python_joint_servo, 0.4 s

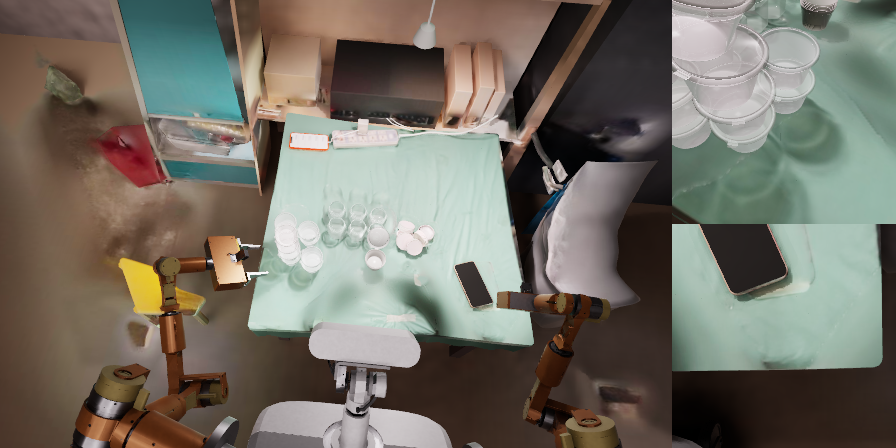R joints 156 -70 -63 -116 14 126 -2, 418 -457 211, 27 0 -96, -2 -100 0, 84. L joints 21 92 -118 -96 -47 93 61, 487 296 167, 34 -80 -49, -91 -42 6, 84. Camera 26 39 1441, 43 3 -90, 10 -100 2
right.servo_j([2.731, -1.214, -1.094, -2.030, 0.245, 2.208, -0.043])
right.gripper.move(0.084)
left.servo_j([0.373, 1.598, -2.051, -1.678, -0.818, 1.631, 1.061])
left.gripper.move(0.084)

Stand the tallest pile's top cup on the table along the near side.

left.servo_j([0.389, 1.653, -2.166, -1.581, -1.007, 1.480, 1.420])
